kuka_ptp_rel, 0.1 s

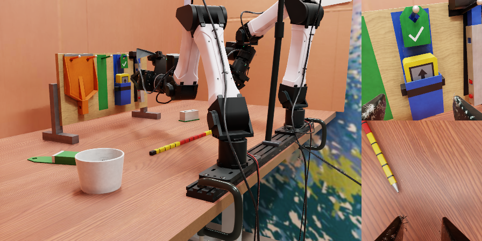R joints -21 81 55 -59 -32 -80, 262 -258 120, 26 46 -85, 86 -51 -1, 35. L joints -38 121 57 70 -26 12, 478 -27 184, 97 -21 9, -19 -97 -15, 56. Camera -320 965 277, 53 -83 -19, -84 -54 0

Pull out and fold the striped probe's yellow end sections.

R: PTP_REL {A1 0.04, A2 2.24, A3 0.76, A4 -2.34, A5 0.12, A6 -6.39}
R: GRIP(34.3)
L: PTP_REL {A1 3.01, A2 -5.55, A3 -4.37, A4 -5.22, A5 7.25, A6 1.70}
L: GRIP(33.8)
